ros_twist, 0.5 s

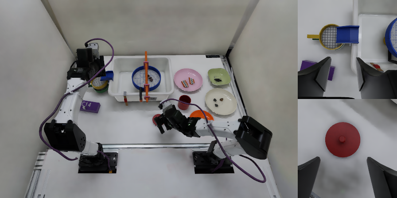R 201 -55 58, 61 45 -66, 61 -79 2, 86. L 399 296 270, 79 2 -61, 4 -100 3, 46. Camera -201 36 959, 52 0 -85, -1 -100 0

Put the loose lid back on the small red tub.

right_twist: {linear: {x: 0.001, y: 0.000, z: 0.000}, angular: {x: 0.01, y: 0.00, z: 0.00}}
right_gripper: {position: 0.087}
left_twist: {linear: {x: 0.000, y: 0.000, z: 0.000}, angular: {x: 0.00, y: 0.00, z: 0.00}}
left_gripper: {position: 0.046}
